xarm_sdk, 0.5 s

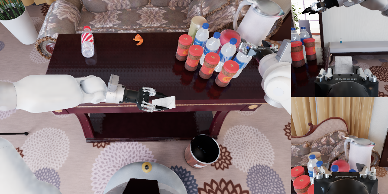R 619 -378 280, 93 -9 -35, -9 -100 1, 77. L 417 -69 121, -1 -96 -26, -100 1 0, 50. Camera 74 -1 764, 49 3 -87, 5 -100 0
right.set_servo_cartesian([618.6, -377.9, 279.8, 179.1, -69.8, -4.4])
right.set_gripper_position(635)
left.set_servo_cartesian([417.4, -68.6, 121.3, 179.4, -74.7, -89.9])
left.set_gripper_position(411)

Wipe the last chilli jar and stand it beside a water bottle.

right.set_servo_cartesian([618.5, -379.1, 280.3, 179.5, -69.8, -4.9])
right.set_gripper_position(637)
left.set_servo_cartesian([438.8, -219.1, 42.8, 186.9, -70.2, -99.8])
left.set_gripper_position(55)
